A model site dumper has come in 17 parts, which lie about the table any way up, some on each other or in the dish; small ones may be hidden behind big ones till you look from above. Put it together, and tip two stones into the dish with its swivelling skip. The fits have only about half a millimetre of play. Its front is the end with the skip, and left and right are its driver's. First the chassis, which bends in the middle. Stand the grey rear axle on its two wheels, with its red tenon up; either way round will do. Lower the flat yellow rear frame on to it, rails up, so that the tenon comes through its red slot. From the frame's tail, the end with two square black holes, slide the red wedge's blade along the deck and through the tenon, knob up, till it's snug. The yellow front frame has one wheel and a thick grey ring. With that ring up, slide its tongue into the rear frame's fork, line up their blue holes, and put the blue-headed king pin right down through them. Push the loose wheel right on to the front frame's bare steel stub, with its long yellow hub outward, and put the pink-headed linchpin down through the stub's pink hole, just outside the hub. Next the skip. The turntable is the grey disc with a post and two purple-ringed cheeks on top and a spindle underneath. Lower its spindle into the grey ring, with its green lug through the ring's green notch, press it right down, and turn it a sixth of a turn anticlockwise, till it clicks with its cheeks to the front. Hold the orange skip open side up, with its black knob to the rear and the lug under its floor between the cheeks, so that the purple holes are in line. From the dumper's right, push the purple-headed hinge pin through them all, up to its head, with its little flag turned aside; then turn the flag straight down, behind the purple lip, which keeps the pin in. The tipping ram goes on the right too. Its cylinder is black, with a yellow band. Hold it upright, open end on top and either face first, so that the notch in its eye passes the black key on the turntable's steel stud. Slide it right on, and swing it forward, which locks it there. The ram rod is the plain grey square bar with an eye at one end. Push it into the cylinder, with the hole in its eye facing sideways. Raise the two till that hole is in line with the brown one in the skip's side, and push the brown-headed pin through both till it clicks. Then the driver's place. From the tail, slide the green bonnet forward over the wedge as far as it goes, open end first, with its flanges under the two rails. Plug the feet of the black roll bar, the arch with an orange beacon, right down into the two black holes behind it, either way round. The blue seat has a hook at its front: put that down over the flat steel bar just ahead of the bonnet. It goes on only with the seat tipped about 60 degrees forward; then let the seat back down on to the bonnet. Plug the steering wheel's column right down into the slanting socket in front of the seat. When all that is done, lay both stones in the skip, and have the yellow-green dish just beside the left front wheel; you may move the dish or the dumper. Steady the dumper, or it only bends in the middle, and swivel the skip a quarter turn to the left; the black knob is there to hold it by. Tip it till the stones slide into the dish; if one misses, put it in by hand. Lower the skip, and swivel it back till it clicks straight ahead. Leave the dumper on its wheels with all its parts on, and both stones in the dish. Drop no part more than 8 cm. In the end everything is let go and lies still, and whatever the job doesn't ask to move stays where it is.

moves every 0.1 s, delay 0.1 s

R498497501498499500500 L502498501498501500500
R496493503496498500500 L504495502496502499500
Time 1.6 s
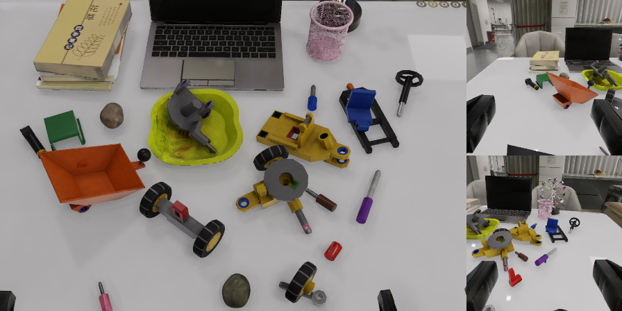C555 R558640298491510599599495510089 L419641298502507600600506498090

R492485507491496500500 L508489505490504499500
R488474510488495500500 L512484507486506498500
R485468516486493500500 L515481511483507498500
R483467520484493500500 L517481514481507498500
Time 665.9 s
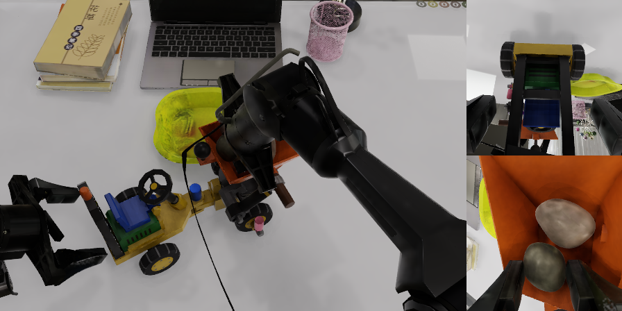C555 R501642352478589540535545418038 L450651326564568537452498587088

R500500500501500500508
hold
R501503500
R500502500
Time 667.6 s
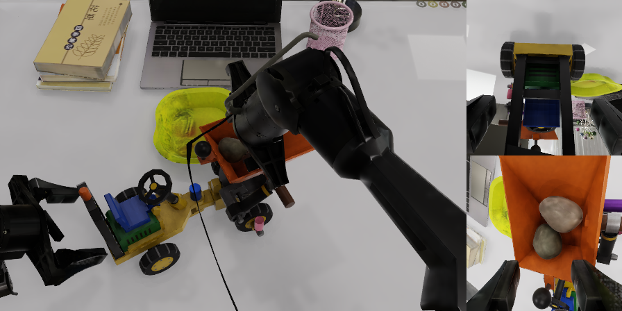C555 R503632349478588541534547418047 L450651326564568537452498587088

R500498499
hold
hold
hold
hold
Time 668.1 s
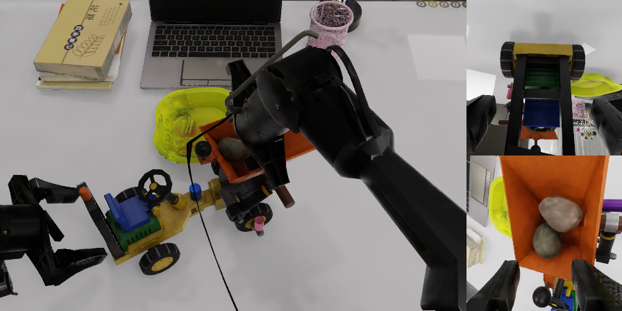C555 R504632348478589541534546418047 L450651326564568537452498587088

hold
R499500499500499500500
R499499499500497499500
R498498499502494498500
R497497498503491498500
R496497498504489498500
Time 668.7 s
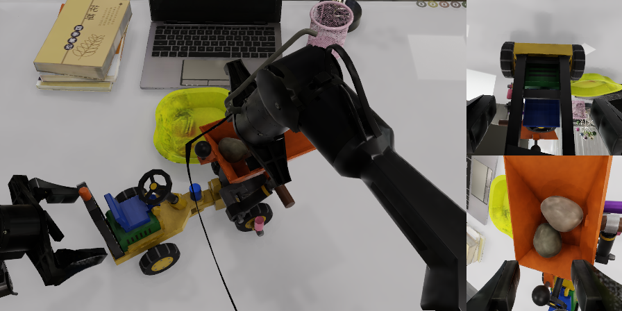C555 R503631348478588541538547420047 L450651326564568537452498587088

R495496498504487498500
R494497498504486498500
R493497498505486498500
R493496498506485498500
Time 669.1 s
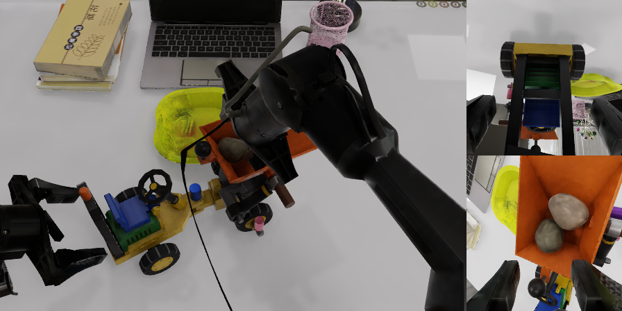C555 R502629348475588541551548429047 L450651326564568537452498587088

R493495498506485498500
R492495498507483497500
R492495497507482497500
R492494497508481497500
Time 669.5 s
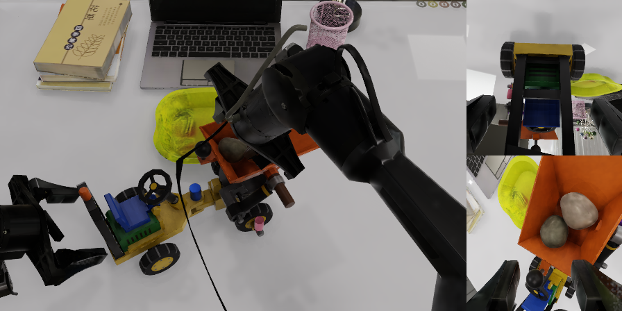C555 R501627347471586542565550442047 L450651326564568537452498587088

R491494497509481497500
R491493498509481497500
R491493498510480497500
R490494497510480496500
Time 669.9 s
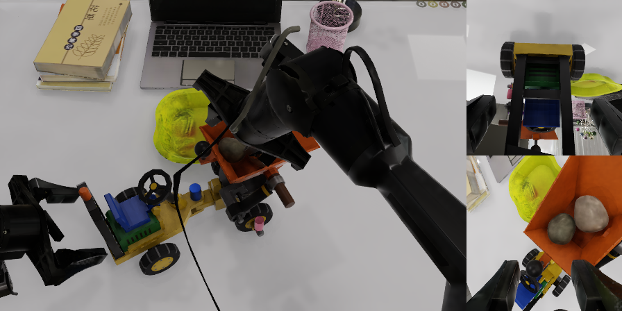C555 R500625346467584543578550463047 L450651326564568537452498587088

R490494497511479496500
R490497498511479496500
R490500498512479497500
R490503499512480497500
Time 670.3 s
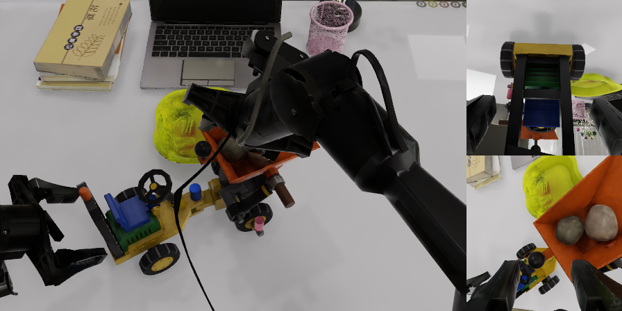C555 R498624344462582543588547488047 L450651326564568537452498587088

R490504499512481497500
R490504500512482497500
R490504500512483497500
R491503500512484497500
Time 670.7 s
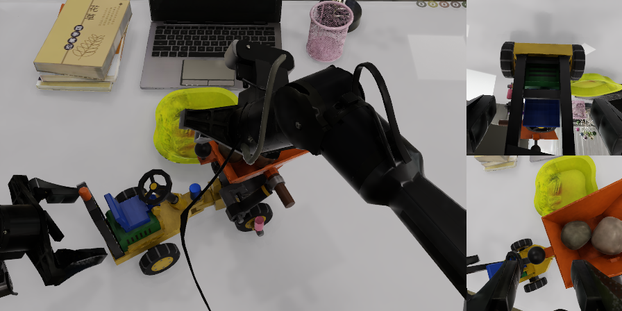C555 R496625343458580544591540514047 L450651326564568537452498587088

R491503500512484498500
R492503500512485498500
R492503500511486498500
R493502500511487498500
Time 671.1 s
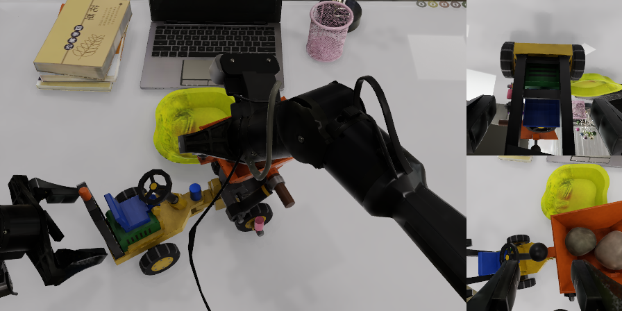C555 R495627342455577545588531536047 L450651326564568537452498587088

R493502501511488498500
R493502501511489499500
R493502501510490499500
R494501501508492500500
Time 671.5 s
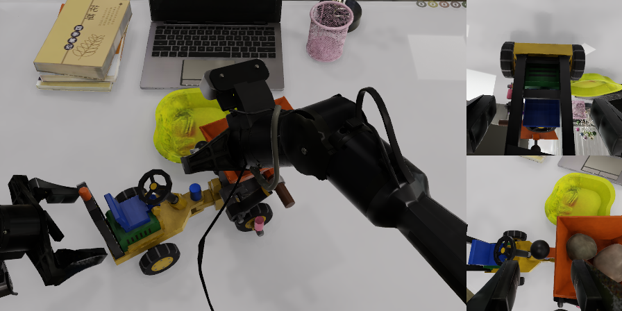C555 R495628342452575546583521552047 L450651326564568537452498587088

R494500501506495501500
R495499502504498503500
R495499503502500504500
R495499503501501505500
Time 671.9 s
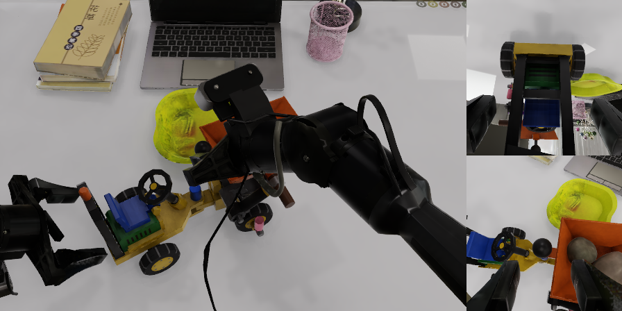C555 R494629341451574547579514560047 L450651326564568537452498587088

R495499503500502505500
R495499503500502504500
R497499503500502503500
R498500502
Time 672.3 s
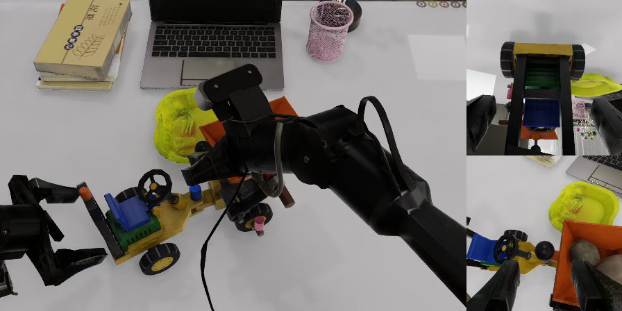C555 R493628342449572547579516560047 L450651326564568537452498587088

R499501501
hold
hold
hold
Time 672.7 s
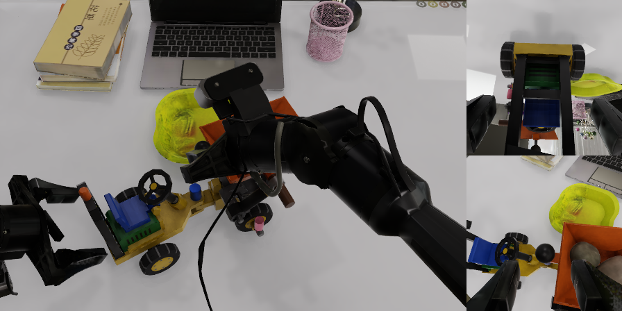C555 R493628342449571548579517559047 L450651326564568537452498587088

hold
R496506504 L505504501499500500500
R494510507499500500500 L508506503
R494510507 L508506503
R494508507 L506506505
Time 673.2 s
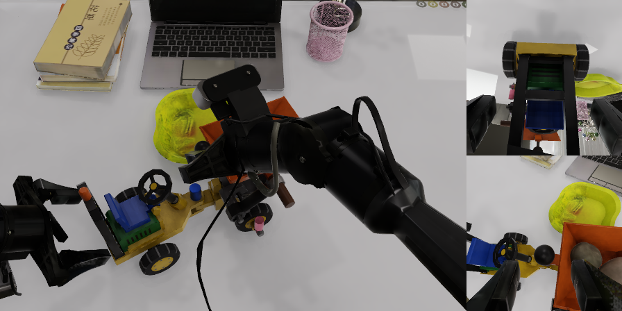C555 R492630343449572547579518558047 L452652325564568535453499588088

R493505506 L505506505
R493504506 L505507505
R493503506 L504507505
R495501505 L503505504
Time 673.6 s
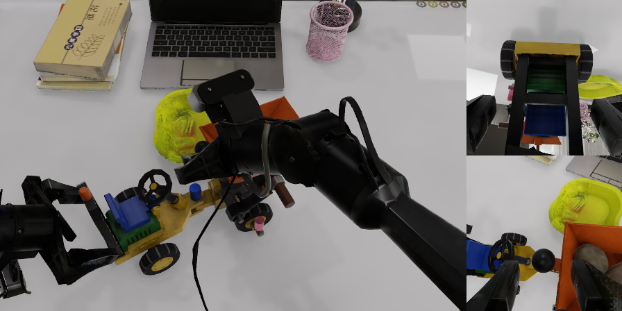C555 R491634344449573547579518558047 L454653327564568535452499588088

R495500505 L503505503
R494500505 L503506503
R495500505 L503506503
R496498503 L502504503
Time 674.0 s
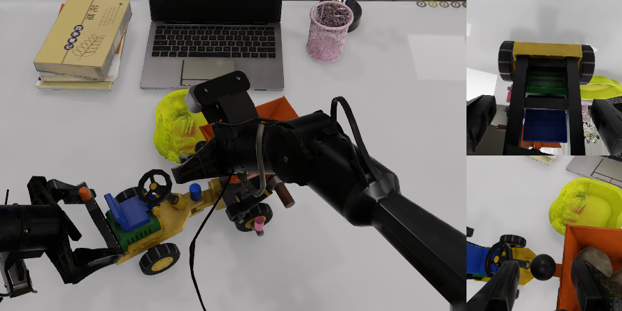C555 R490636345449573547580518558047 L455655327564568536452499588088

R497496502 L501502502
R498495502 L500501502
R498495502
R498496502
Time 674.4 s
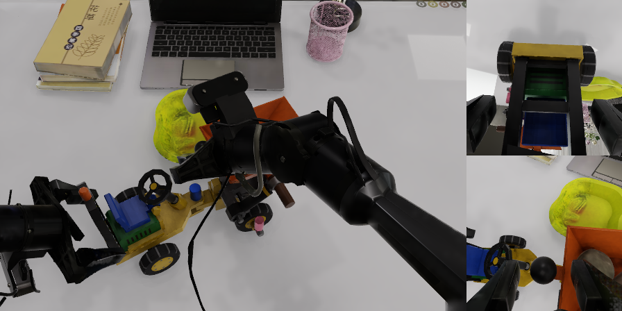C555 R489636346449572547579518558047 L455655327564568536452499588088

R499496501
R499498500
hold
L500500500500500501494
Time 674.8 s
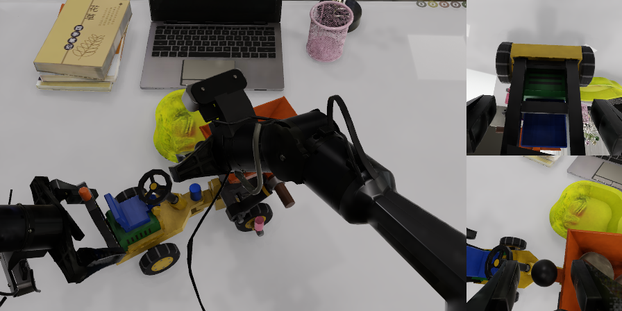C555 R489635346449572547579518558047 L455656328564568536452499588088

L500500500499500501494
L500500500499500501488
L499500500500500500488
L499500501500500500488
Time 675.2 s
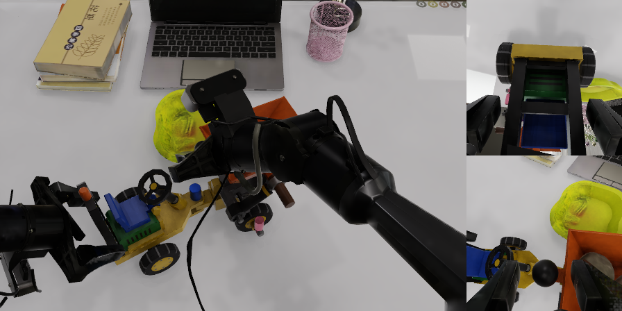C555 R489635346449572547579518559047 L455656328563569536451499587077

L499499501500500500488
L499499500500500500488
L499499500500500500488
L500500500500500500494
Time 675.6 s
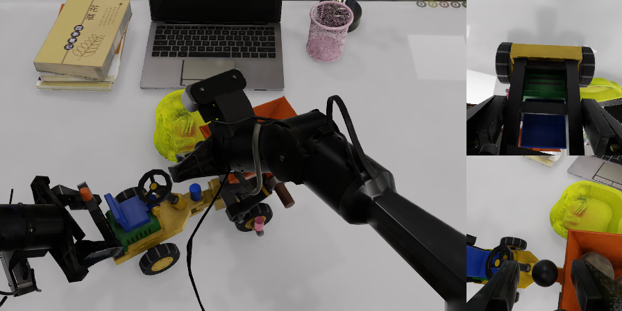C555 R489635346449572547579518559047 L455656328563569536452499587066

L500500500500500500494
L500500500500500500494
L500500500500500500504
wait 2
R501499500499500501492
R501499500499500501492
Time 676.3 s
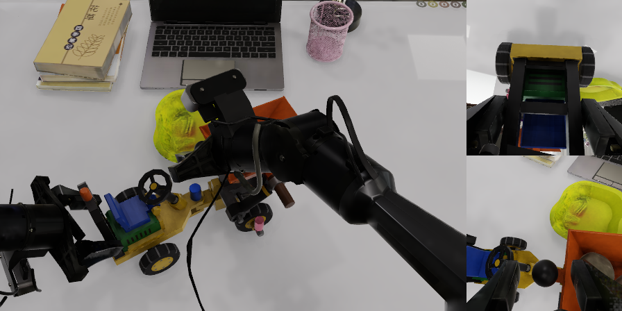C555 R489635346449572547579518559045 L455656328563569536452499587066

R500500500500500500485
R500500500500500500485
R501500500500500500485
R501500500500500500485
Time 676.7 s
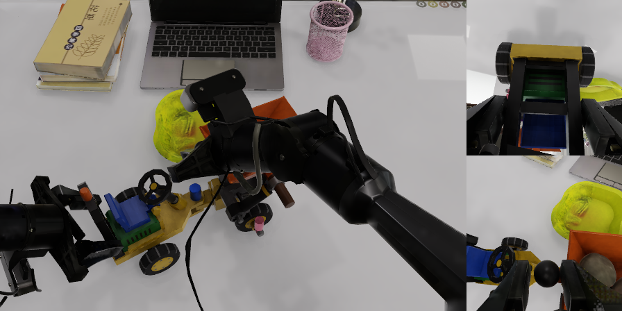C555 R488635346448572547579518559026 L455656328563569536452499587066

R501500500500500500486
R501500500500500500492
R501500500500500500492
R501500500500500500492
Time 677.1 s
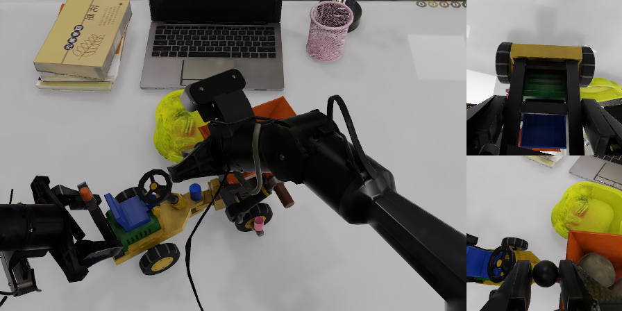C555 R488635346448572547579518559024 L455656328563569536452499587066

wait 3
R500500501
R500500502
R500497504
R501495505
R504491507500502500490
R507487508
